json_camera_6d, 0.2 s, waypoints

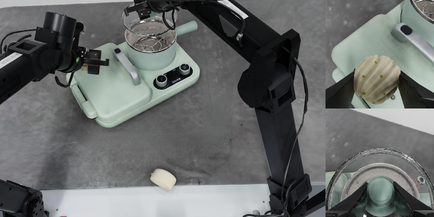R -39 -279 794, -31 -15 94, 90 -38 23, 30. L -204 -126 773, 12 -12 99, 99 12 -11, 47. Camera 752, -1 -54 -84
{"right": {"position": [-0.039, -0.279, 0.794], "rotation": [-0.319, -0.913, -0.254, 0.897, -0.378, 0.231], "gripper": 0.030}, "left": {"position": [-0.204, -0.126, 0.773], "rotation": [0.109, -0.985, -0.136, 0.987, 0.124, -0.106], "gripper": 0.047}}

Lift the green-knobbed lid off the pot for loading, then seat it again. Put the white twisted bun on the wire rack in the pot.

{"right": {"position": [-0.039, -0.279, 0.794], "rotation": [-0.319, -0.913, -0.256, 0.897, -0.378, 0.230], "gripper": 0.007}, "left": {"position": [-0.183, -0.146, 0.776], "rotation": [0.142, -0.982, -0.121, 0.980, 0.157, -0.119], "gripper": 0.033}}
